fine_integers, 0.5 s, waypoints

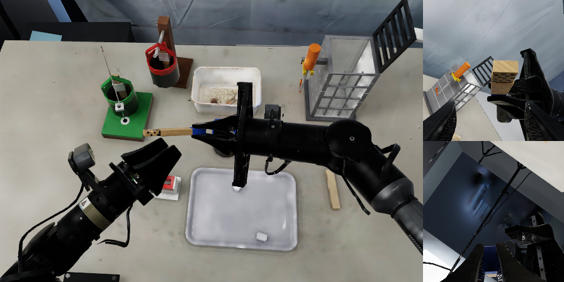R 267 49 337, 21 95 -24, -79 1 -62, 9. L 231 107 332, 72 -69 8, -53 -47 71, 58. Camera -3 4 850, 44 5 -90, 5 -100 -3
26673,4901,33661,-15733,9595,4715,942,23134,10655,33195,16260,219,12615,5838

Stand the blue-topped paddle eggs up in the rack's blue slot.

26669,4899,33668,-15733,9594,4715,0,23002,10505,34264,15909,27,12797,5793
